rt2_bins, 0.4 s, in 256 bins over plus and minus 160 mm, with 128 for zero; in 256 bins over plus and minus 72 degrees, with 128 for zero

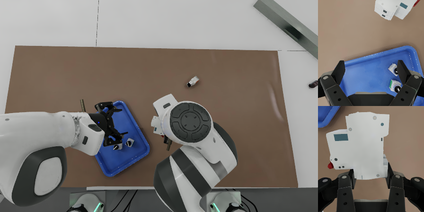R 467 -49 184, 0 1 -100, 96 -28 0, 46. L 480 136 225, 12 -45 -88, -96 -28 1, 87. Camera 461 9 751, 15 -2 -99, 0 -100 2

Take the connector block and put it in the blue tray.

0 139 150 129 128 128 153 238 127 109 119 125 127 122 1
